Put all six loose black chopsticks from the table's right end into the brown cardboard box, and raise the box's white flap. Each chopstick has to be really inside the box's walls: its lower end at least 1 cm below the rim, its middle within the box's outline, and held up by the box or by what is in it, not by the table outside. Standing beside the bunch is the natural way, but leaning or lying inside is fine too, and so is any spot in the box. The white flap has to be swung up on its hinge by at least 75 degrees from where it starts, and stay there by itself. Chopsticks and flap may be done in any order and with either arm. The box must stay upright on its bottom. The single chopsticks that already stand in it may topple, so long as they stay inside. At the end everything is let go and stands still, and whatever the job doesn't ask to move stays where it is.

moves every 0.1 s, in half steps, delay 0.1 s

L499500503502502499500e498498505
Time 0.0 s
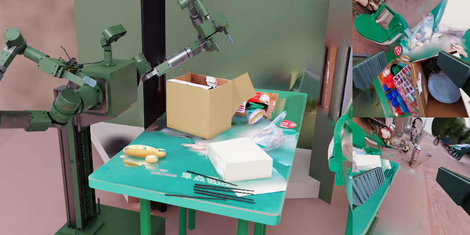C519 R429590598588536469479471407086e327612566 L562592777553583484425537445086e539590844

L496506514509504501500e489490517
L492508526514510504500e478480533
L488512538519516506500e465474550
L484518550522518509500e455470565
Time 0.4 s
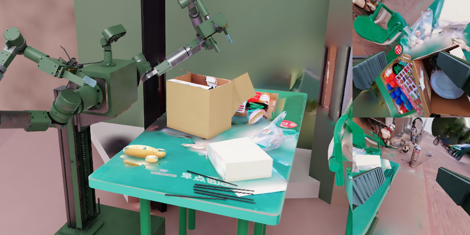C519 R429590598588536469479471407086e327612566 L561593779551585487421540453086e536588848

L479524560522522514500e444470575
L474532566517526517500e436476584
L468538571512526523500e431486588
L461542569505528528500e429494586
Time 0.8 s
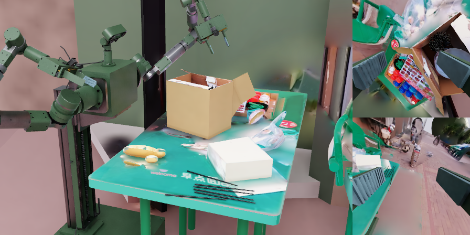C519 R429590598588536469479471407086e327612566 L556599791540591491410536475086e524583864

L453544561495532529500e426506585
L447544548487534530500e427518583
L444542534479534531500e435526574
L444536522470536530500e441536567
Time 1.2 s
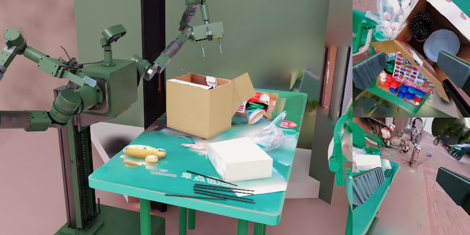C519 R429590598588536469479471407086e327612566 L546608802516597481401516498086e510584880

L445528511464534525500e449542560
L449518501463530521500e458544551
L456510494465526516500e469542538
L463504492469522513500e476538529
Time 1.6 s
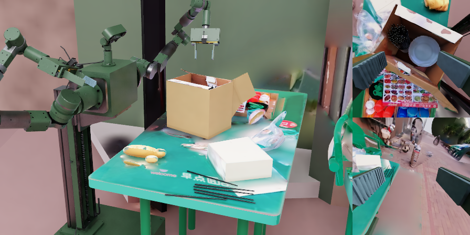C519 R429590598588536469479471407086e327612566 L536613804493590456402502521086e500592892

L472500493475516509500e484530520
L483500495485508505500e491518512
L493500498495502504500e497506503
hold
